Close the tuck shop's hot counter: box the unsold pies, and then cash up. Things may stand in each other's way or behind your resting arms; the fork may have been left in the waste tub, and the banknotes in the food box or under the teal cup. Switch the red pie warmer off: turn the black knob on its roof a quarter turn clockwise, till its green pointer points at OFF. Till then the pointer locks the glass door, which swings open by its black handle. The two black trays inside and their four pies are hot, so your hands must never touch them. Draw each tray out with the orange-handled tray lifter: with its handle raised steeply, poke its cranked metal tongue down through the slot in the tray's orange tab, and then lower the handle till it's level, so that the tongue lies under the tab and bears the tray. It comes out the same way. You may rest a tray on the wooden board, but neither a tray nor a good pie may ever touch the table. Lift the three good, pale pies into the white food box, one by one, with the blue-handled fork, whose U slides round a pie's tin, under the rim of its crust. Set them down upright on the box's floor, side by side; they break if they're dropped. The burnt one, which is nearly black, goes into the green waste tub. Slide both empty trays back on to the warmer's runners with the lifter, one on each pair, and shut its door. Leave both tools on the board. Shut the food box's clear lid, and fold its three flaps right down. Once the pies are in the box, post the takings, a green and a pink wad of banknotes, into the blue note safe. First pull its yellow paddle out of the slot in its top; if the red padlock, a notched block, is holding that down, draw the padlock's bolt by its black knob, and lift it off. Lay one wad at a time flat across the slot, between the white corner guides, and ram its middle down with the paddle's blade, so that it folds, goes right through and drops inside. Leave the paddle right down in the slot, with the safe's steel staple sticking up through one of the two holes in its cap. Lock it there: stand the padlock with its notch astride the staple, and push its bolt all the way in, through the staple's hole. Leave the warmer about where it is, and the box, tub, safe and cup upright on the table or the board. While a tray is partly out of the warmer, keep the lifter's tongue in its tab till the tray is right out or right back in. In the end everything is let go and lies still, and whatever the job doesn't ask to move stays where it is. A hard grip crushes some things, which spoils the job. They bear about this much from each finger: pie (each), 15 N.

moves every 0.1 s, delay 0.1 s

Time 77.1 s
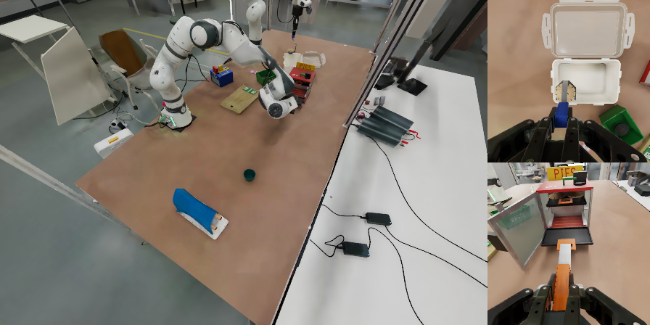C554 R570700505536557574589503455024e463590502 L602656672501600499488499401021e503558736

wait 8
R502500508500501499490 L499512500
R504500516500502498490 L499523500
R507501525 L500534500
R509500528499502499490 L501534500
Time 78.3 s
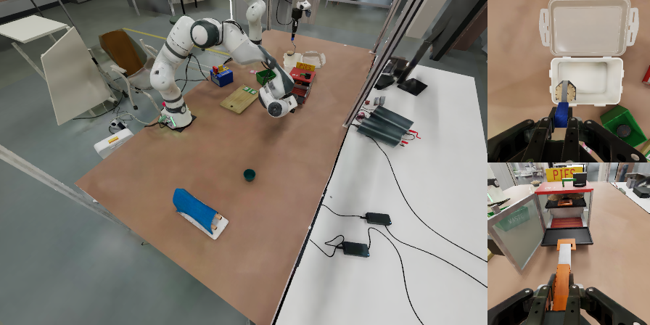C554 R572701511538556574589502454024e463590504 L601663672501600500488500401021e506557735

R512499527 L501534500
R513499527 L501534500
R513500528 L501534500
R514501527 L501533500
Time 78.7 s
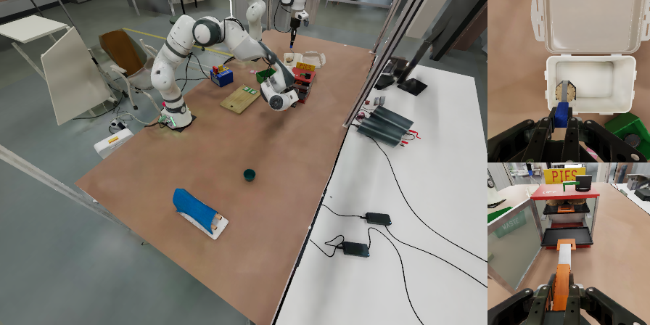C554 R577700522539556573588501453024e463591509 L601677672500600499488500401021e512555731

R514502528 L501526500
R514500527 L502520500
R514500526 L502515500
R513501524 L501514501
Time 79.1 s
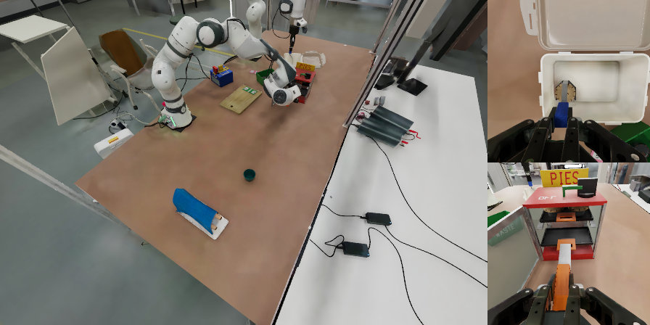C554 R583701534539556573588501453024e464594513 L601686672500600499488499401021e519554728

R510503518 L501509501
R507504512 L501503501
R503502505 L513499500
L524499499
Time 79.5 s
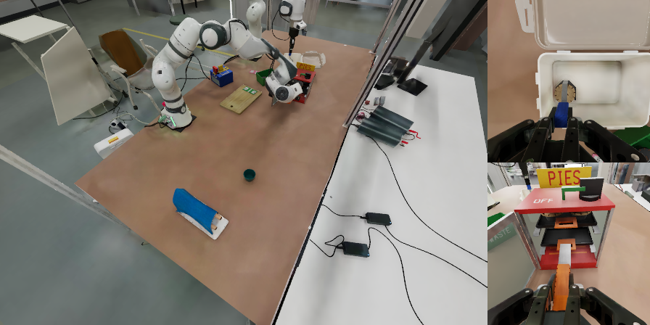C554 R586702539539556573588501453024e466596515 L602688672501600499488499401021e523554726

L532500498
L531502498
L518501500
L506500502
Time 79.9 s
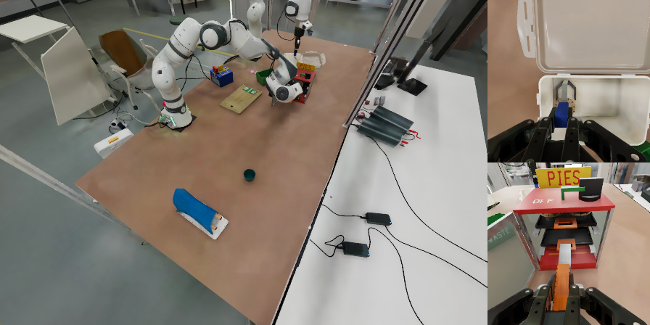C554 R586702539539556573588501452024e466596515 L614689670501600499488499401021e531553724

L498500502
L499499501
L500487501
L500474501
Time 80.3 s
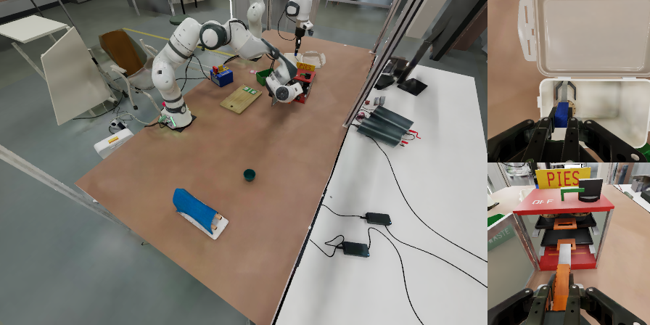C554 R586702539539556573588501452024e466596515 L613688670501600499488499401021e529553724

L499462501
L498462501
L499468501
L500481501
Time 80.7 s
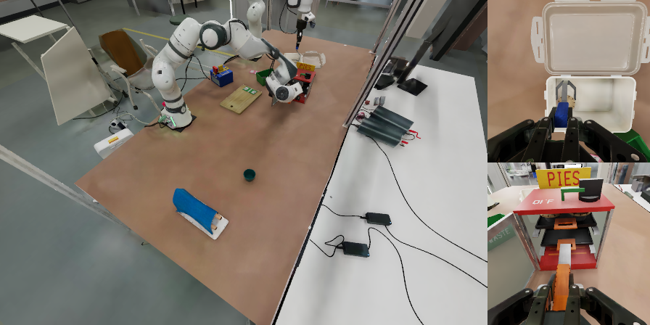C554 R586702539539556573588501452024e466596515 L613673670501600499488500401021e521554727

L499485501
L499485500
L499481500
L499484501
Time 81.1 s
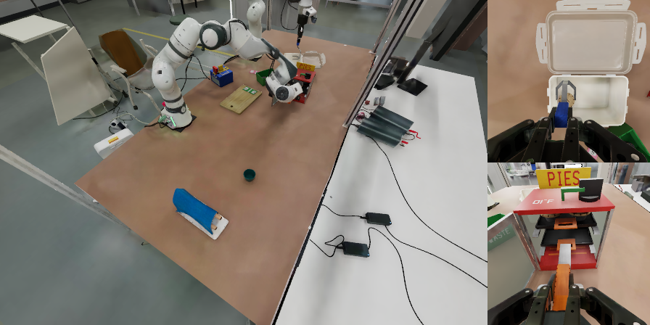C554 R586702539539556573588501452024e466596515 L613666670501600499488500401021e518554729

L499490501
L500492501
L500491500
L499492501
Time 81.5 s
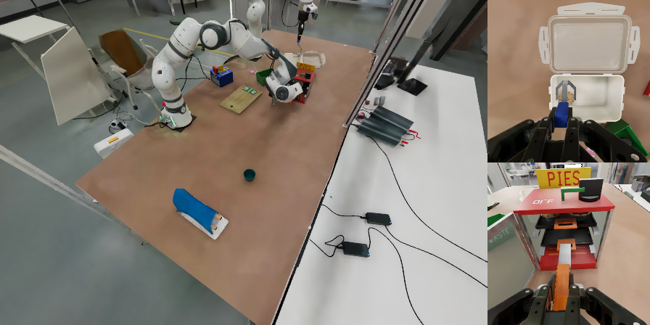C554 R586702539539556573588501452024e466596515 L613662670501600499488500401021e516554729

L499492501
L499492501
L500495500
hold
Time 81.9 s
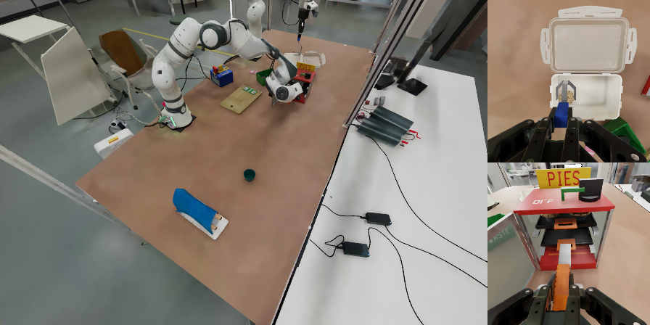C554 R586702539539556573588501452024e466596515 L613660670501600499488500401021e515555730

hold
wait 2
R500497500496499502490
R501493501492499504490
R503488503487500507490
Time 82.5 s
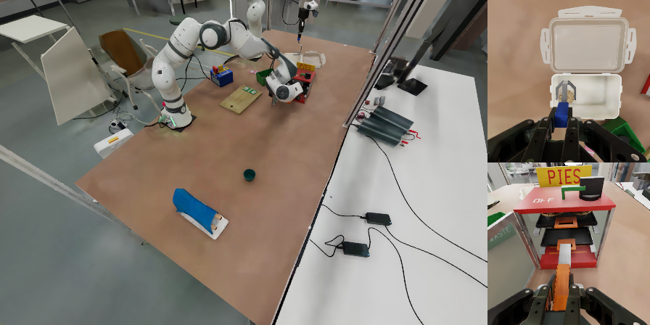C554 R586701539537561570588501453024e465595517 L613660670501600499488499401021e515555730

R502487505484501508490
R502488504482500509490
R503487505482500509490
R504488504483500510490
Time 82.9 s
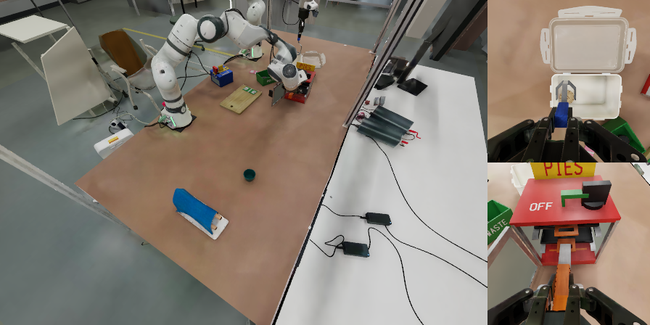C554 R587695541528580554588501452024e462593524 L613660671501600499488499401021e515555730

R504490505483500510490
R505492505484500509490
R506491506485500507490
R505492506487500507490
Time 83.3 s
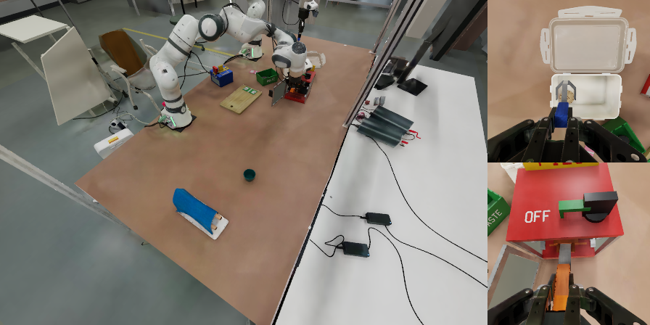C554 R589690544517592535588501452024e462597530 L613660670501600499488499401021e515555730

R504494505487500507490
R504495505489499506490
R504496506490500505490
R504497504492500504490
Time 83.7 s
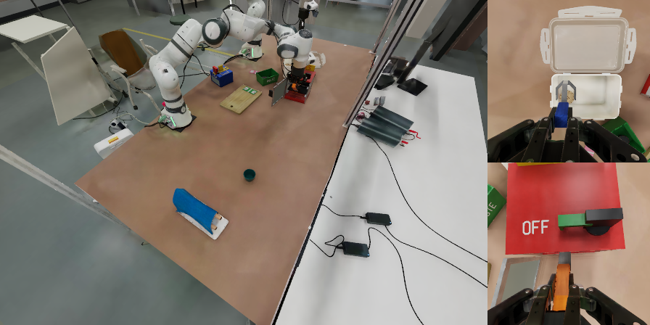C554 R590688546509598520588502452024e465604532 L613660670501600499488499401021e515555730

R503497503494500503490
R502496501497500502490
R500493499
R498491496
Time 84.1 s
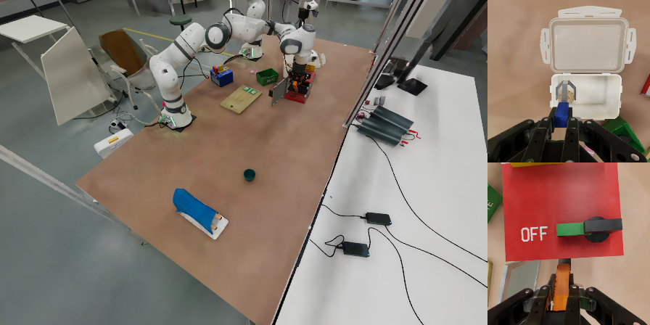C554 R591686546506599515587502451024e467608531 L613660670501600499488499401021e515555730

R496491494
R494491492
R494491492
R491486487
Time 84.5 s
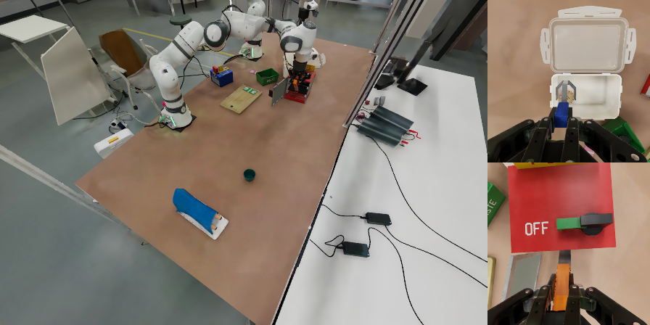C554 R589682543506599515587502451024e465603531 L613660670501600499488499401021e515555730

R488481481
R489466479502497499490
R492456483503496498490
R500463496503496498490
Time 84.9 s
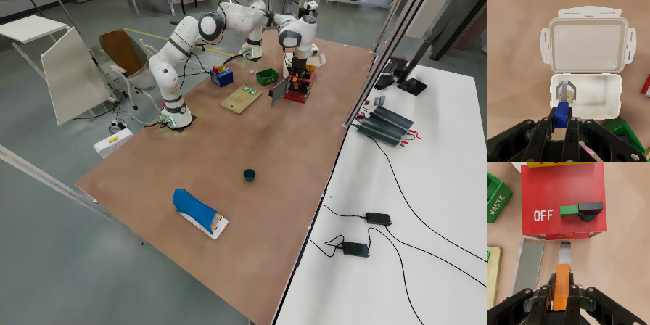C554 R586668535507598518589502454024e462596530 L613660670501600499488499401021e515555730

R504478508502497499490
R506497511
R504502505
hold
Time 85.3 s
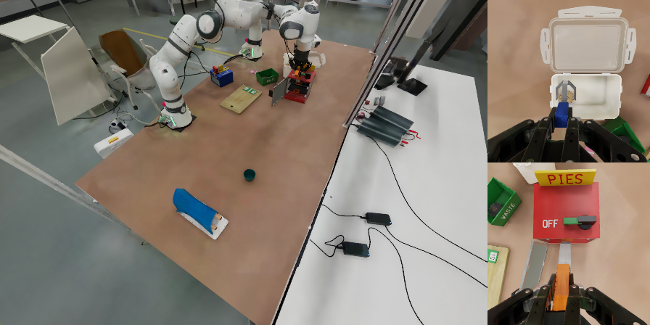C554 R587663537508598519590501456024e462594528 L613660670501600499488499401021e515555730

hold
R499500502
R499500502
hold
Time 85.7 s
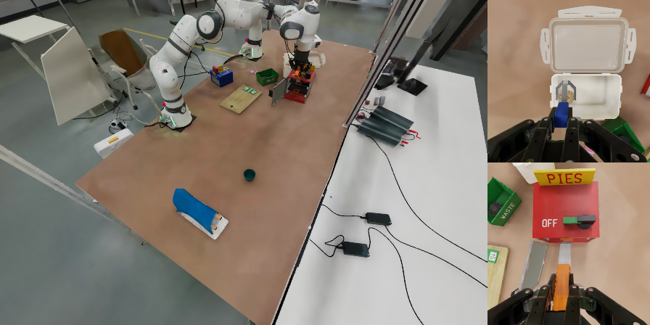C554 R587663537508598520590502456024e462595527 L613660670501600499488499401021e515555730

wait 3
R502504505
R505508509499500500490
R507510511498501500490
R508510511
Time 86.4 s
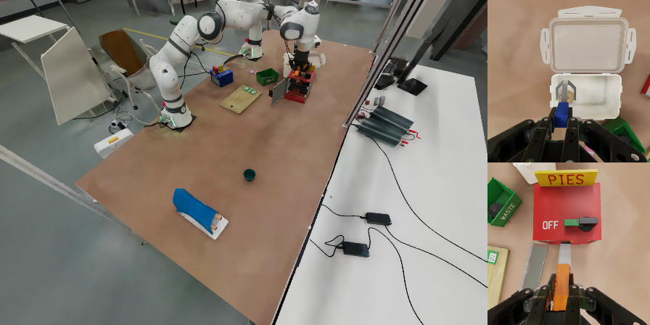C554 R588666540508598519590501456024e463597528 L613660670501600499488499401021e515555730

R506507509
R505507507
R505508506
R505508507
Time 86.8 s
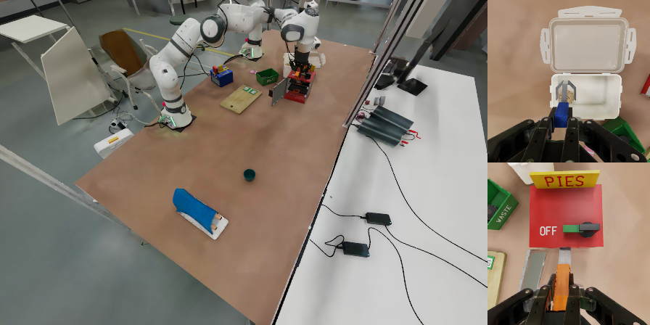C554 R590669543508598518590501456024e465601529 L613660670501600499488499401021e515555730

R505507507
R505507506
R504508504502500499490
R503510502503500499490
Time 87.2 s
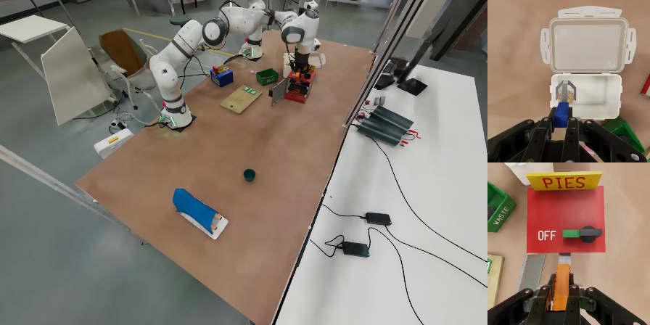C554 R591672546508598519590501456024e465602529 L613660670501600499488499401021e515555730

R500508498506500497490
R498505496508500496490
R496505494511500495490
R495507494512500495490
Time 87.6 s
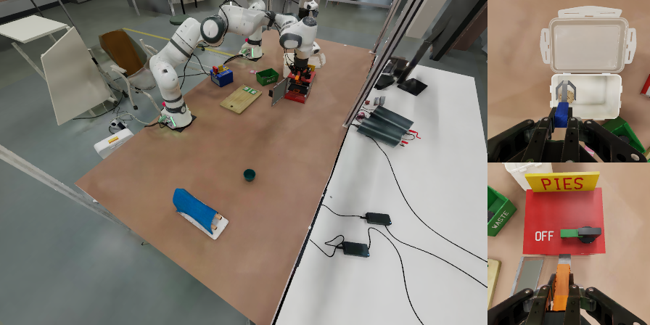C554 R591674544513595529590501456024e463598529 L613660670501600499488499401021e515555730

R497511493514500493490
R496511493515500492490
R496511494516500492490
R496511495516500493490
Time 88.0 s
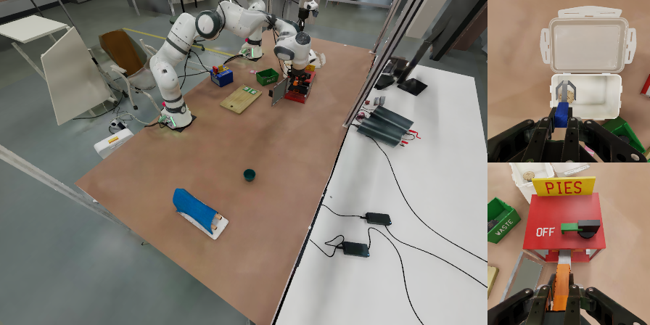C554 R589679541522585547590501456024e460591526 L613660670501600499488499401021e515555730

R498511496516500492490
R498511496514500493490
R499507499510500495490
R499505501508500496490
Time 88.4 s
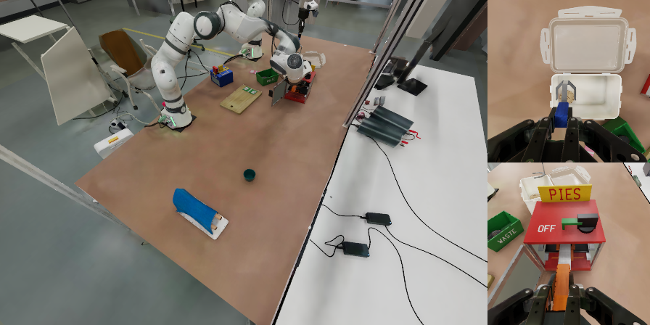C554 R588683539530572562590501456024e460589520 L613660670501600499488499401021e515555730

R500504502508500496490
R499507499508500496490
R500504498506500497490
R500503500506500497490
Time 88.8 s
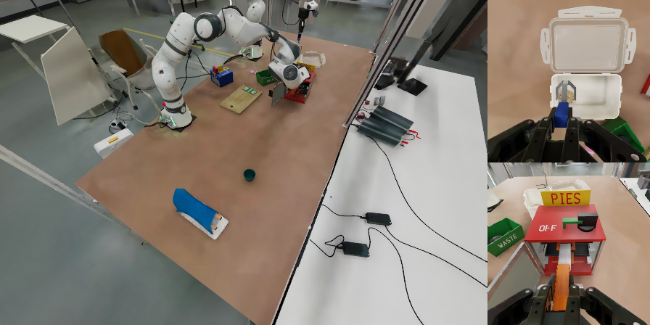C554 R588685539534564569590501456024e461590517 L613660670501600499488499401021e515555730

R500505502507500497490
R500506501507500497490
R501503500504500498490
R501499501
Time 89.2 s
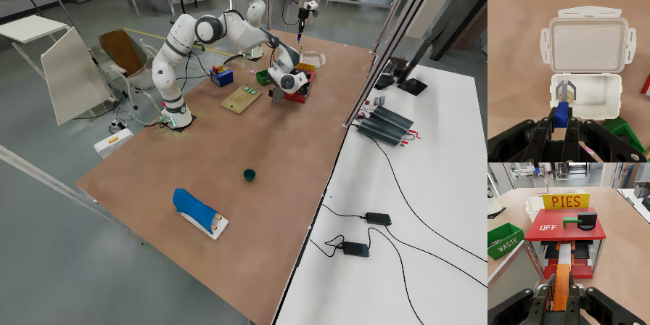C554 R587687538536557574590501456024e462591515 L613660670501600499488499401021e515555730

R501498502
R501499501
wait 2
R499497498 L498486497500499500490
R497496495 L497471493500498500490
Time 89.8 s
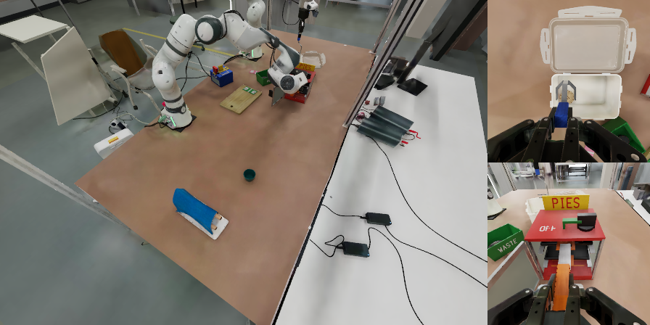C554 R588687539536557574590500456024e462590515 L613659670501600499488499401021e514555730

R496495492 L495460491500497501490
R497497495 L496476495
R493499488 L493491486501495501490
R489500480 L489496474501492500490
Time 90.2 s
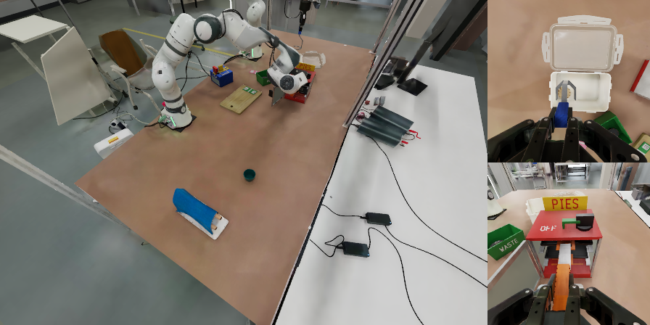C554 R586686536536557573589500455024e461589513 L611648667500600499493499400021e512555731

R485499471 L486491464500491499490
R485497472 L486489467500491500490
R485499474 L488492471500490501490
R486500475 L488492469501490501490
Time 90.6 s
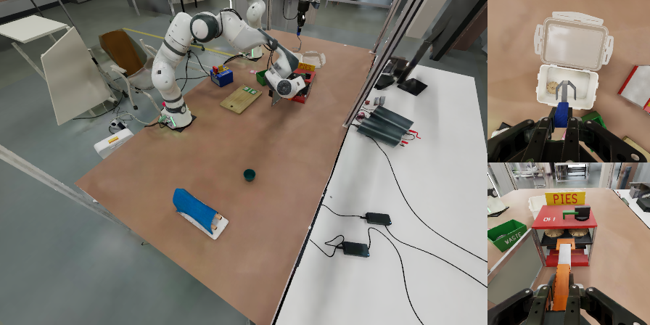C554 R581685524536557573589500455024e460586510 L605645653501600499507499400021e513555729

R486500474 L487491468501491500490
R486499473 L486490468501491500490
R485499474 L486490468500491500490
R485499474 L487491468500491501490
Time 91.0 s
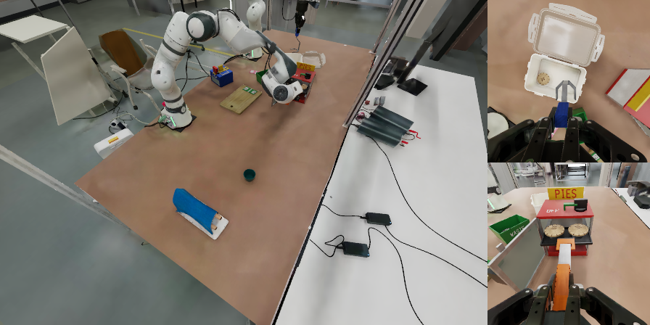C554 R575686513536557573589500455024e458584506 L599641640501600499520499402021e516555726

R486498474 L487492469500490501490
R486497473 L487491468501490500490
R489486478 L487491468501491500490
R492477483 L488491469501491500490
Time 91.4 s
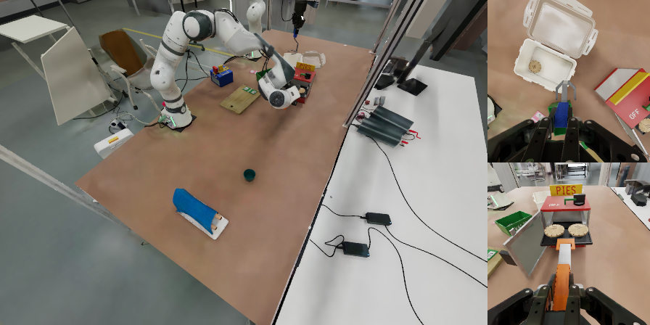C554 R570684502536557573589500455024e456582503 L593637627501600499533499406021e521554722

R498468492 L489491470501491500490
R500468497 L489491470501491500490
R499468501 L488491469501490500490
R498468502 L489491469501490500490
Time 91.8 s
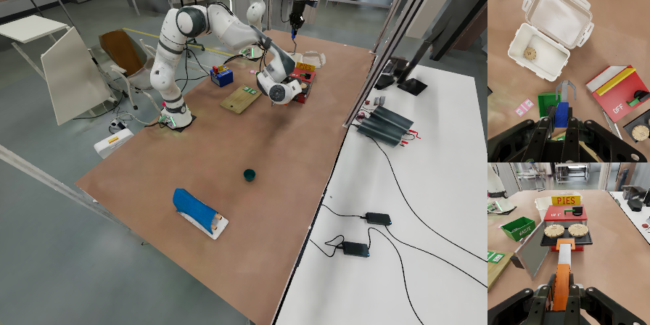C554 R569671500536557574590500455024e451577502 L587634614500600499546499411021e527554718

R491473509500501501490 L489491469501491500490
R485478515500503501490 L487490468501491500490
R478489522500504500490 L488490469501491500490
R477495523500504500490 L488490469501491499490
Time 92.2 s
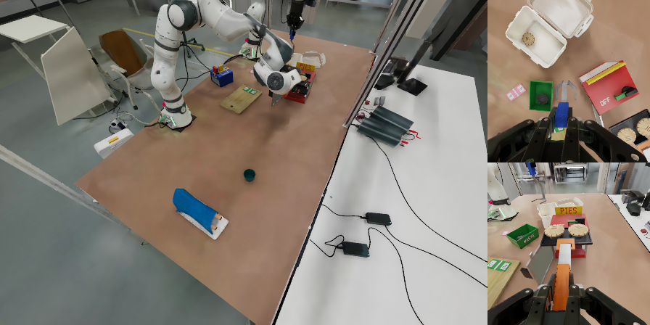C554 R565661505538557572588501453024e443570503 L582630601500600499557499418021e537555712

R476500523500504500490 L488491469501490499490
R478501523500504499490 L488491468501490500490
R478499524500504499490 L488490468501491500490
R477499524501504499490 L489489468501491500490
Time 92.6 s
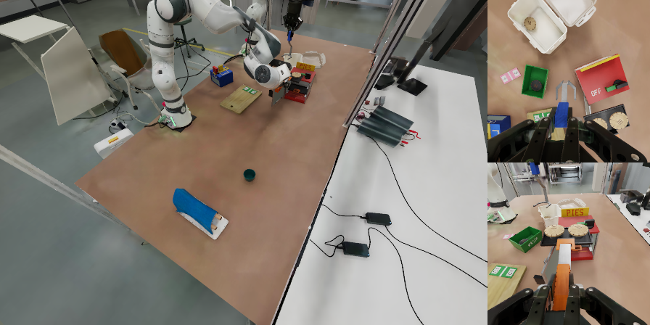C554 R557662514541557571586501449024e433563505 L577628590500600500567499425021e546558706

R478499523501504499490 L488489469500490499490
R477500523501504499490 L487490469500490499490
R478500523500504500490 L494494483501495500490
R478500524500504500490 L500497495
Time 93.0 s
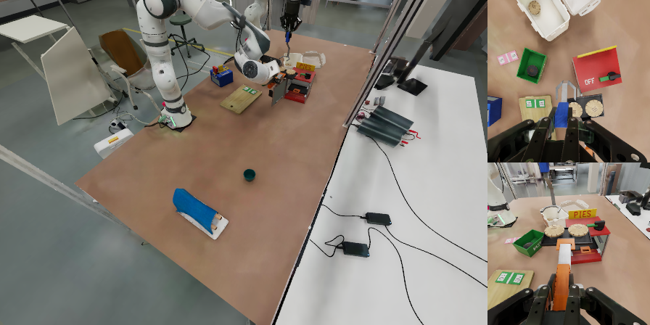C554 R547662525546557568583501444024e421558505 L570624577500600500575500434021e554563696

R478499524500504500490 L505498502
R478500524500504499490 L502497501
R487499513
R489499511501503499490
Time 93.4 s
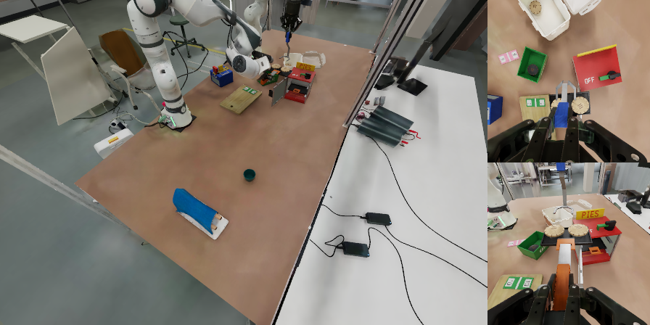C554 R539662534549557566580500440024e412555504 L571624577500600500575500434021e555564694

R489499511501503500490
R485500516
R491499510
R496499505501502500490
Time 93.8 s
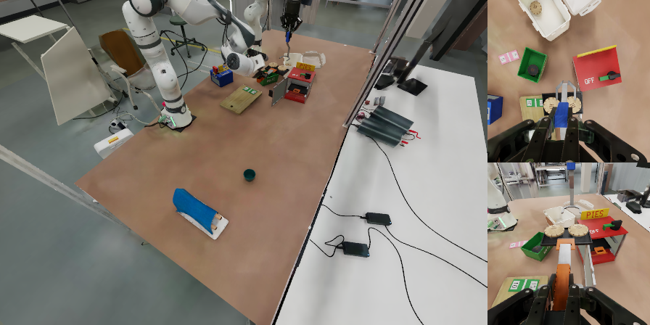C554 R534662539551557565579501438024e408555504 L571624577500600500576500435021e555564694

R495499505
R493499509
R494498508500501499490
R496499505
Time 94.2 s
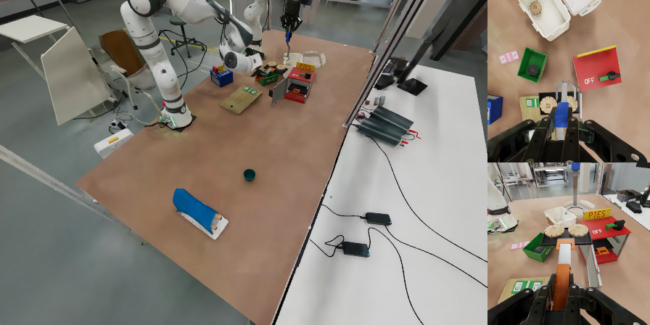C554 R532662542552556564577501437024e406554503 L572624577500600501576500435021e555564694

R495500505
R495499506500501500490
R496499504
R497499503
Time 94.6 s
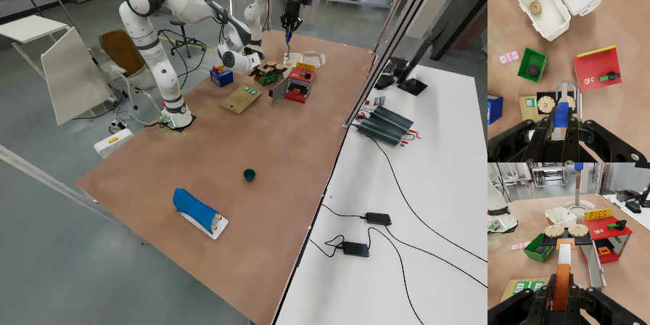C554 R530662543553557564577501436024e405554503 L572624577500600501576500435021e555564694

hold
hold
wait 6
L499509501500499500490
L498518501
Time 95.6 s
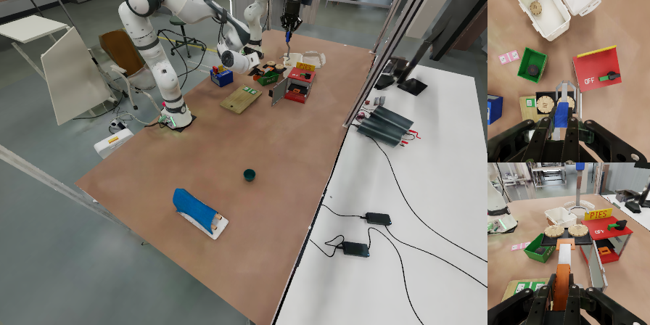C554 R530662544553556564577501436024e404554503 L571624578500600501576500435021e555564695

L497524500499498500490
L497522500
L498517501
L499515500
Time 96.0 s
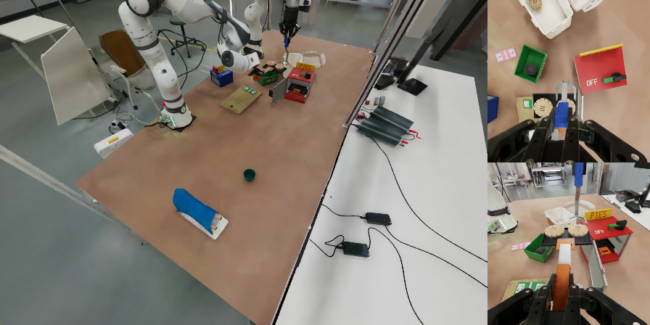C554 R530662544553556564577501436024e404554503 L571633578501600500577500436021e554564696

L500508499
L500503499
L494499492
L489500486
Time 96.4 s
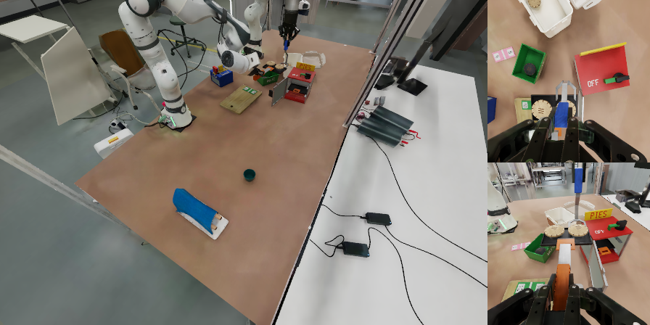C554 R530662544553556564577501436024e404554503 L570635577500600500577500436021e555564695

L486501481
L489501482
L489500483
L488500483
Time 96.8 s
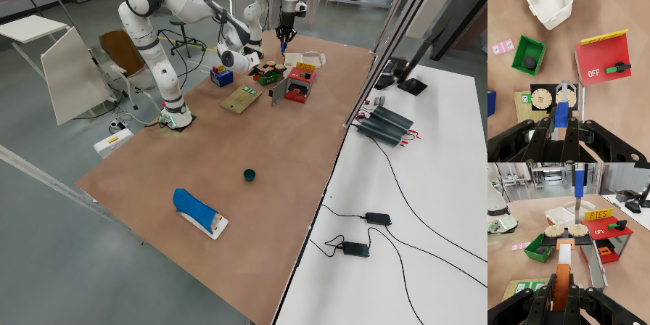C554 R530662544553556564577501436024e404554503 L564635570500600500577500436021e556567690

L493500490
L500500496
L503499501
hold
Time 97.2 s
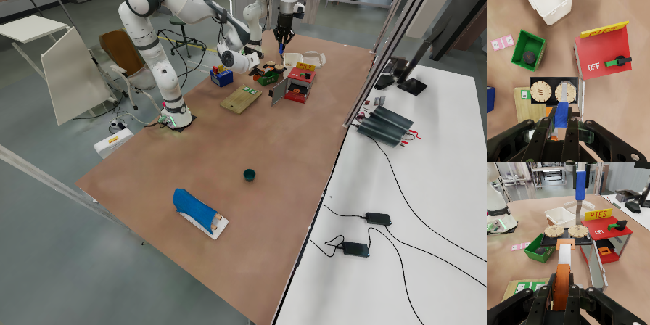C554 R530662544553556564577501436024e404554503 L562636567500600500577500437021e556569687

L499495501
L500489501
L500480500
L500475500
